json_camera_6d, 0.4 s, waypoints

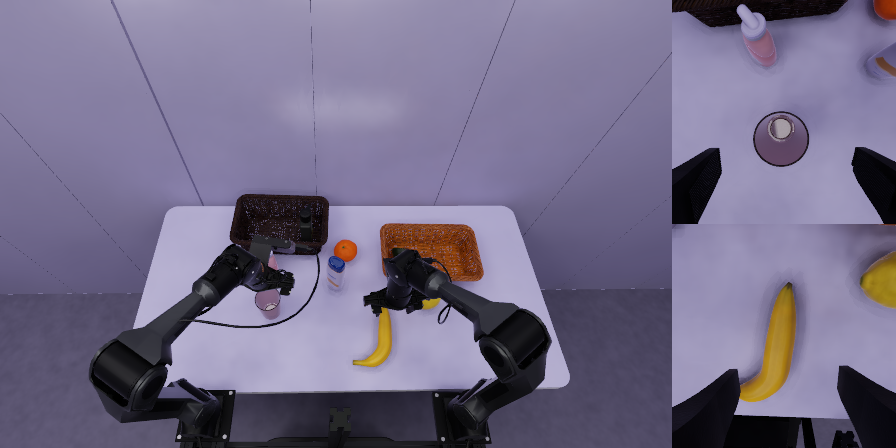R 146 221 977, -3 59 81, 99 -7 8, 74. L -178 148 943, -1 33 94, 99 15 -4, 99. Camera 1057, 2 -56 -83
{"right": {"position": [0.146, 0.221, 0.977], "rotation": [-0.103, -0.808, 0.580, 0.994, -0.067, 0.083], "gripper": 0.074}, "left": {"position": [-0.178, 0.148, 0.943], "rotation": [0.156, -0.931, 0.330, 0.988, 0.149, -0.044], "gripper": 0.099}}

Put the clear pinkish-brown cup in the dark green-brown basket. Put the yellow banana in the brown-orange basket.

{"right": {"position": [0.140, 0.237, 0.976], "rotation": [-0.003, -0.823, 0.568, 1.000, 0.010, 0.020], "gripper": 0.074}, "left": {"position": [-0.184, 0.169, 0.942], "rotation": [0.169, -0.927, 0.334, 0.986, 0.154, -0.071], "gripper": 0.100}}
